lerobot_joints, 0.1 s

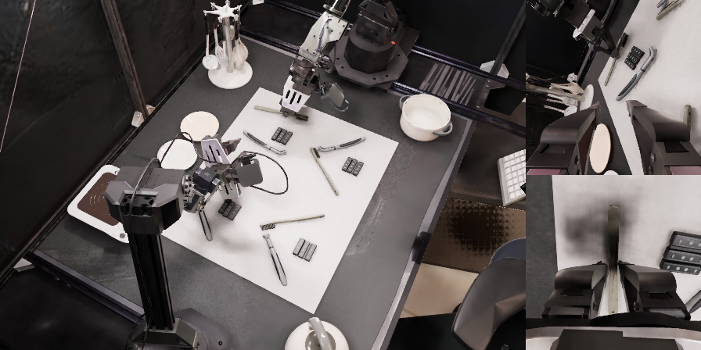R joints -12 3 45 -17 40 -99, 111 -192 16, 19 3 -98, -17 99 0, 9. L joints 25 19 44 30 -47 46, 136 3 76, 6 -93 -36, -48 29 -83, 29. Camera -244 589 989, 27 -49 -83, -88 -48 0
{"right_j1.pos": -12.2, "right_j2.pos": 2.7, "right_j3.pos": 44.5, "right_j4.pos": -17.2, "right_j5.pos": 40.0, "right_j6.pos": -98.7, "right_grip.pos": 16, "left_j1.pos": 25.0, "left_j2.pos": 19.4, "left_j3.pos": 44.5, "left_j4.pos": 30.3, "left_j5.pos": -46.6, "left_j6.pos": 45.9, "left_grip.pos": 51}

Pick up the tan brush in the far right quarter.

{"right_j1.pos": -12.3, "right_j2.pos": 0.4, "right_j3.pos": 45.7, "right_j4.pos": -16.5, "right_j5.pos": 39.8, "right_j6.pos": -98.9, "right_grip.pos": 0, "left_j1.pos": 25.0, "left_j2.pos": 19.4, "left_j3.pos": 44.5, "left_j4.pos": 30.3, "left_j5.pos": -46.6, "left_j6.pos": 45.9, "left_grip.pos": 50}
